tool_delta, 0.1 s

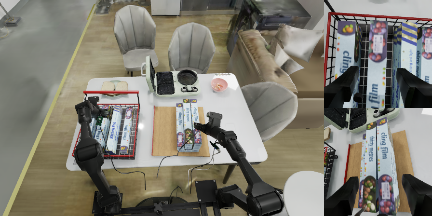R 214 819 447, -26 70 66, 94 34 1, 68. L -392 877 555, -1 92 39, 100 1 0, 59. Camera 1055, -1 82 57, 100 1 0

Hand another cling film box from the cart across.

R500500500500500500501 L487505531499496501499
